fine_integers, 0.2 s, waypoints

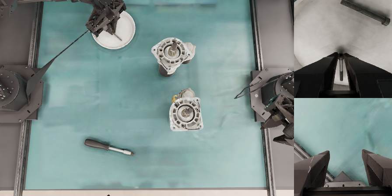R -139 -327 201, -29 30 -91, 71 70 1, 39. L 246 136 19, -11 -10 -99, 75 -66 -2, 7. Camera -164 13 799, 19 -2 -98, 1 -100 2
-13890,-32715,20050,-10519,-25296,-2365,3885,24629,13638,1880,28129,12747,-2264,685

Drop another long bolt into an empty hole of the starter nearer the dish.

-13869,-32770,20034,-10717,-25289,-2376,4016,24333,12443,6844,27999,10200,-2237,0
